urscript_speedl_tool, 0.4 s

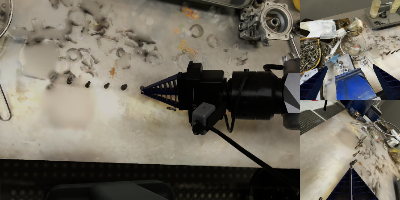R 173 677 103, -89 45 2, -26 -54 80, 4. L -226 488 78, 27 58 77, 94 2 -35, 103. Camera 716, 25 96 12, 97 -26 0

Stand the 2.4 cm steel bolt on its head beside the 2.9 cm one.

speedl(in_tool([-0.014, 0.000, -0.002, -0.32, 0.21, 0.63]), a=5) # right
rq_move(255) # right
speedl(in_tool([0.000, 0.000, 0.000, 0.00, 0.00, 0.00]), a=5) # left
rq_move(0) # left
